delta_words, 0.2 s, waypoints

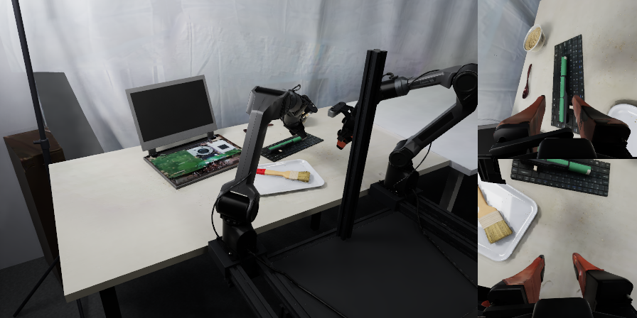R 374 549 1140, -19 93 33, 67 -12 74, 47. L 201 541 1255, 8 68 72, 54 58 -61, 41. Camera 665, 0 48 88, 100 0 0

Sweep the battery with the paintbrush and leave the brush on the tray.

R right 0 open 1 L left 1 down 3 near 1 tipnear 1 open 1
